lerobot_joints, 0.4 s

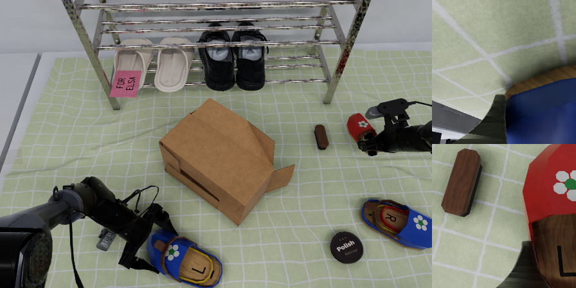R joints -16 111 -72 34 32 -55, 460 -366 66, 49 14 -86, 25 -97 -2, 54. L joints -4 103 -44 -41 59 -39, 210 165 22, -27 -56 -78, 91 -42 -1, 82. Camera 6 50 777, 54 -2 -84, -3 -100 0
{"right_j1.pos": -16.4, "right_j2.pos": 111.1, "right_j3.pos": -72.1, "right_j4.pos": 34.1, "right_j5.pos": 32.1, "right_j6.pos": -55.3, "right_grip.pos": 54, "left_j1.pos": -4.1, "left_j2.pos": 103.1, "left_j3.pos": -44.3, "left_j4.pos": -40.8, "left_j5.pos": 59.5, "left_j6.pos": -39.3, "left_grip.pos": 82}

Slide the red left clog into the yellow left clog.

{"right_j1.pos": -14.8, "right_j2.pos": 96.7, "right_j3.pos": -59.1, "right_j4.pos": 31.0, "right_j5.pos": 34.7, "right_j6.pos": -52.4, "right_grip.pos": 13, "left_j1.pos": -4.1, "left_j2.pos": 103.1, "left_j3.pos": -44.3, "left_j4.pos": -40.8, "left_j5.pos": 59.5, "left_j6.pos": -39.3, "left_grip.pos": 44}
